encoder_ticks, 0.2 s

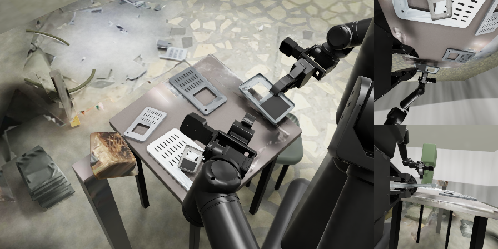R joints 20 -42 9 -85 -72 41 65, 245 -194 38, 35 94 0, 13 -5 -99, 8. L joints -3 55 -34 -122 110 42 15, 258 19 103, 10 -84 -53, -16 -54 82, 31. Camera 108 599 873, 30 -52 -80, -87 -49 0
2276,1575,2153,1086,1225,2519,2790,8,2016,2671,1660,662,3302,2530,2217,31

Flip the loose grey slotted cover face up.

2354,1559,2103,963,1236,2437,2750,0,2018,2670,1661,662,3304,2529,2219,30
